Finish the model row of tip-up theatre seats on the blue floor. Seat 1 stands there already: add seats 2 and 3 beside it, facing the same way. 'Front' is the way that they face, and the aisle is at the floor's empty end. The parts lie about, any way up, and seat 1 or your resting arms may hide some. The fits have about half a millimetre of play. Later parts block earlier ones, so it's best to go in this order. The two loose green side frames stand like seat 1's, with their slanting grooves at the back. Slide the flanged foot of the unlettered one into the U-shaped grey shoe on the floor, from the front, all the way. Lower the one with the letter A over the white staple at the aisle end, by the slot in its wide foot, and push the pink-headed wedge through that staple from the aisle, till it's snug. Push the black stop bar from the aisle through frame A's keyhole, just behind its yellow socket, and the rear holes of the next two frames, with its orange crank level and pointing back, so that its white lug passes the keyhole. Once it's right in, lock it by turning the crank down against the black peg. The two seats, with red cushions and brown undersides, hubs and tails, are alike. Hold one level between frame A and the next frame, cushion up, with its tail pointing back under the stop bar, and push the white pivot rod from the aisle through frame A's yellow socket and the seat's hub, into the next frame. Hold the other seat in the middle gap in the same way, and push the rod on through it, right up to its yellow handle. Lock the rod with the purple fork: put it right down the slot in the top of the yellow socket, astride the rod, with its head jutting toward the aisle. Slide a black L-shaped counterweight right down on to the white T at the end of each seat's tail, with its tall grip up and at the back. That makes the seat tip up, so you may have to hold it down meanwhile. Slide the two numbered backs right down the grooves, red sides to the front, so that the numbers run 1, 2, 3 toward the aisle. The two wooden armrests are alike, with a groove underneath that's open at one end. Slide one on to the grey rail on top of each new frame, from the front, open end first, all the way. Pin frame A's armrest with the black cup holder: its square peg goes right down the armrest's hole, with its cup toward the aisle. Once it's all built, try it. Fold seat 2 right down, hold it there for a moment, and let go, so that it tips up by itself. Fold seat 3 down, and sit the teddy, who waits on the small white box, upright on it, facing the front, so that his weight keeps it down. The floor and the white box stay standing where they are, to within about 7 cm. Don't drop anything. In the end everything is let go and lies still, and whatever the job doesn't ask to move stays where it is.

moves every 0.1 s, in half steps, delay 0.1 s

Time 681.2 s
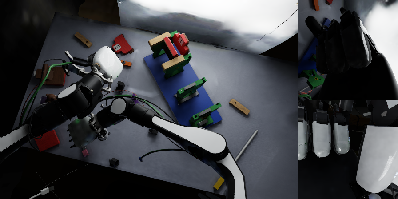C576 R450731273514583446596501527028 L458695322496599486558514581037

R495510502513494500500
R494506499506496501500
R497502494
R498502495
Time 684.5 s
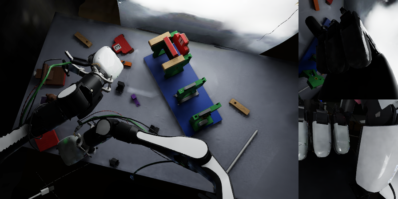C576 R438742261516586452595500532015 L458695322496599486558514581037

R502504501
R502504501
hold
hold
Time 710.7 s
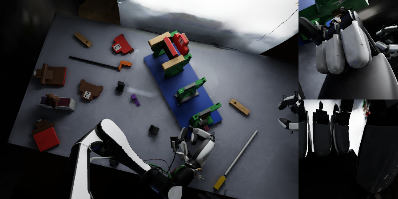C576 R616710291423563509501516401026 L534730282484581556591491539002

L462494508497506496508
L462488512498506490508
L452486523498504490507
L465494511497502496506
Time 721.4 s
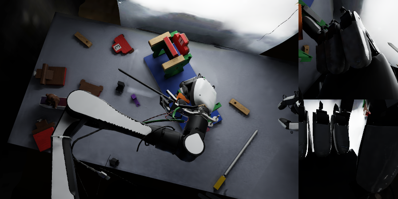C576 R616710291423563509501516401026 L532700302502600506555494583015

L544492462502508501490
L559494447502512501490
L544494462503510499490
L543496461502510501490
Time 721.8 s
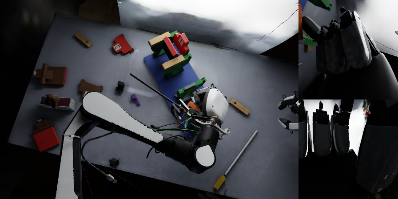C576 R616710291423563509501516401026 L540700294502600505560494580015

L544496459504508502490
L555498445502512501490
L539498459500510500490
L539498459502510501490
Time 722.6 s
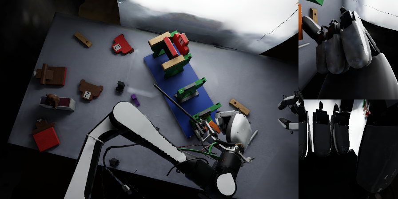C576 R616710291423563509501516401026 L556701277501600506570495571015

L541498456504510500490
L550500443502512501490
L536498456500510500490
L537496458502508501490
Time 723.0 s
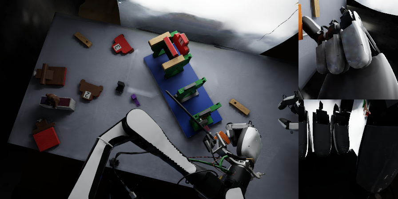C576 R616710291423563509501516401026 L563702268501600507574495567015

L539498455504508502490
L549500440502512501490
L537498454500510500490
L536498456503510499490
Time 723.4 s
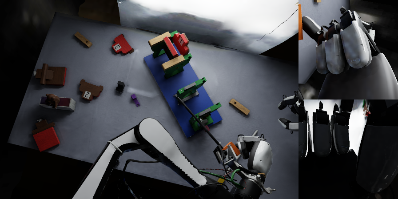C576 R616710291423563509501516401026 L570702259500600507578496562015

L539498455504510500490
L546502441502512501490
L535500455500510500490
L535502458501510498490
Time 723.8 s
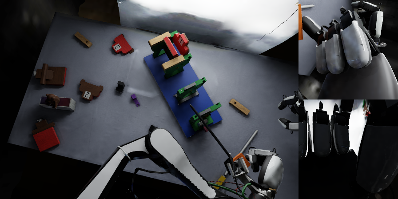C576 R616710291423563509501516401026 L577703250500600508583496556015

L539508455501510498490
L546514445500512500490
L534508457500510500490
L528518472496508498490
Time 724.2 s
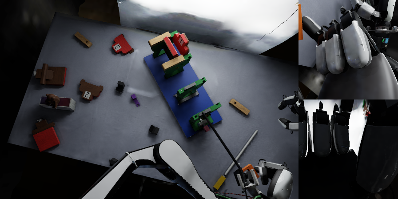C576 R616710291423563509501516401026 L584706241500600507586496550015

L526528484495506497490
L523534490495506497490
L519528490496506498490
L519520490
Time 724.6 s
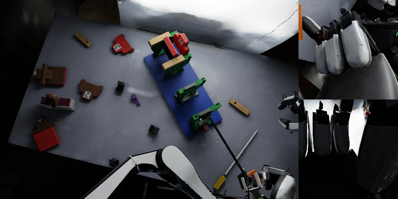C576 R616710291423563509501516401026 L588712238501600504589497546015

L515512492499504497490
L508508502
L502504510
L500504513499500497490
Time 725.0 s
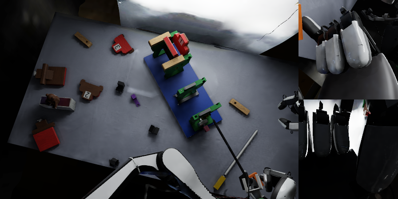C576 R616710291423563509501516401026 L590715236502600502590497544015

L501504516
L501504516498502499490
L500504513
L500500509
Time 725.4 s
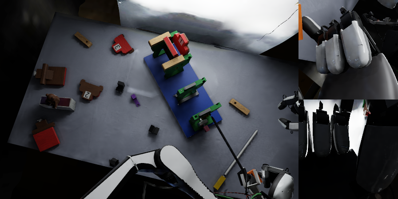C576 R616710291423563509501516401026 L590717239502600501590498544015

L500498504
L502496501
L503494499
L502494501
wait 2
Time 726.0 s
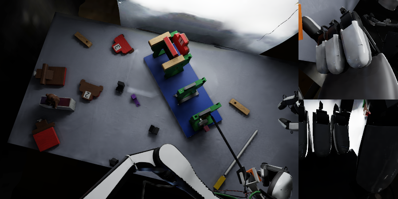C576 R616710291423563509501516401026 L590718239502600500590498543015

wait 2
L501500507504498500490
L501502512508498502490
L500504509
L497506501
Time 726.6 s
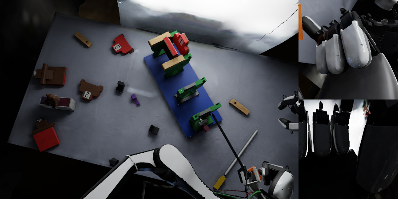C576 R616710291423563509501516401026 L590717241503600503590496544015

L498504499
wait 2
L495504504
L492506507500498500490
L492504507
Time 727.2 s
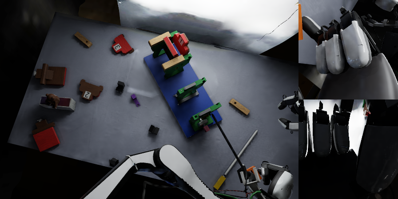C576 R616710291423563509501516401026 L590718241502600504590496544015

L493502510
L494500512
L493500514
L493500514
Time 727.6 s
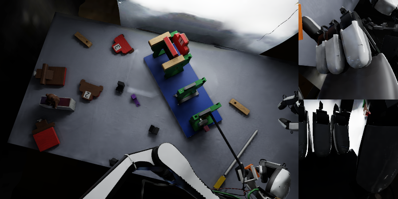C576 R616710291423563509501516401026 L589718243502600504590497544015

L494502511
L497502505
hold
hold
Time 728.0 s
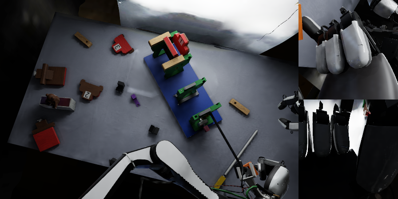C576 R616710291423563509501516401026 L588718245502600504590497544015

hold
L490500520
L481498537
L475500552
L475498557
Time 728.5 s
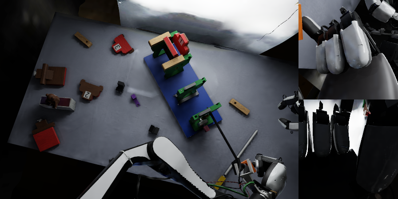C576 R616710291423563509501516401026 L586718248502600504590497544015

L484498535
L485498528
L486498527
L485498528
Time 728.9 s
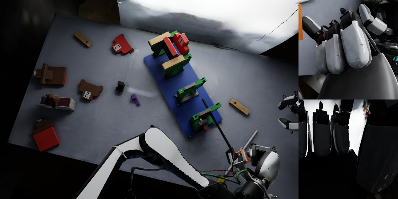C576 R616710291423563509501516401026 L582718256502600504589497545015

L491498522
L493498517
L494498512
L494498512
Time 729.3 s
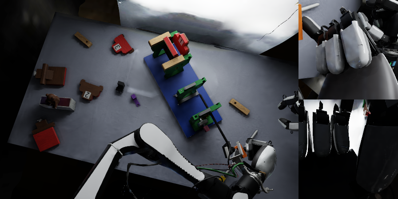C576 R616710291423563509501516401026 L580718260502600504589497545015

L493498517
L493498517
L494498515
L496498512
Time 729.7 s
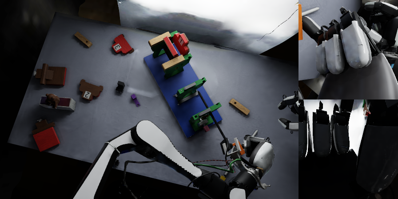C576 R616710291423563509501516401026 L579718263502600504589497545015

L497498505
hold
hold
hold
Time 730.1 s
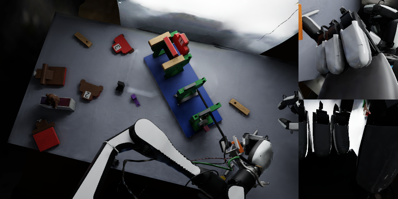C576 R616710291423563509501516401026 L578718264502600504589497545015

hold
L498496508
L494496515
L492498520
L491500522
L493498519
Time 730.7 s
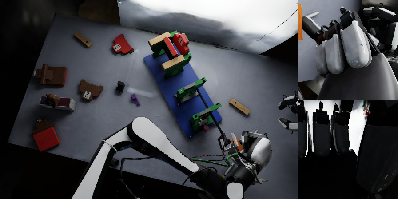C576 R616710291423563509501516401026 L577718266502600503589497545015

L493498517
L494498512
L494498515
L494498515
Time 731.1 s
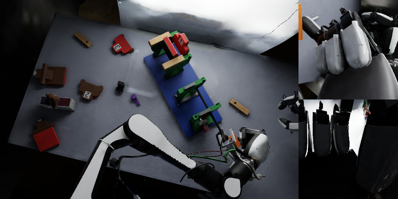C576 R616710291423563509501516401026 L576718269502600503589497545015

L495498513
L496498507
hold
hold
